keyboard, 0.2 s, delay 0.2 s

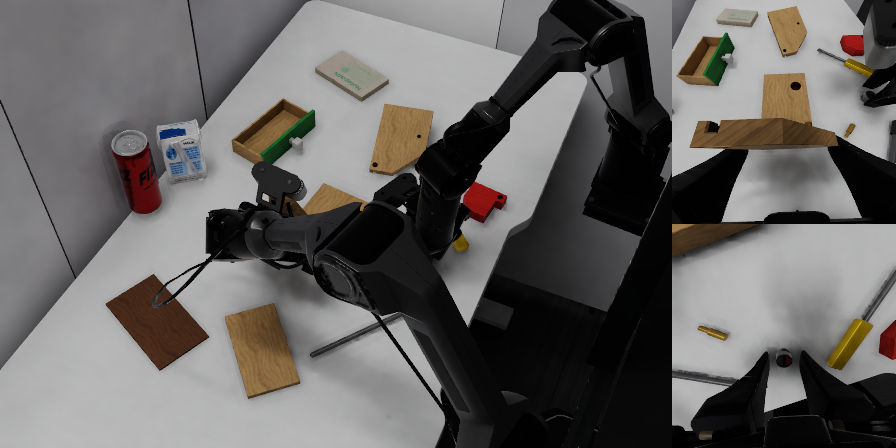R 134 1003 764, -4 100 5, 74 -1 67, 33. L -64 955 770, 34 74 57, 86 0 -51, 99. Camera 1023, 0 77 64, 100 0 0

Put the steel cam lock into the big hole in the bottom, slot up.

R> x6 L> x6
